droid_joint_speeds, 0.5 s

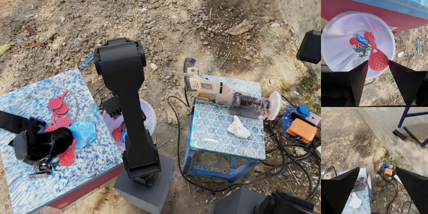R joints 1 70 73 -44 1 -1, 351 -168 278, 76 0 -65, 1 -100 2, 86. L joints 36 108 34 -1 -8 -108, 222 358 -83, 13 26 -96, 56 78 29, 46. Camera -131 70 639, 48 19 -86, 38 -93 0

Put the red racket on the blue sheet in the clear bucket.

[0.00, 0.00, 0.00, 0.00, 0.00, 0.00, 0.00, -0.01, 0.08, -0.06, 0.19, -0.01, 0.01, 0.52]
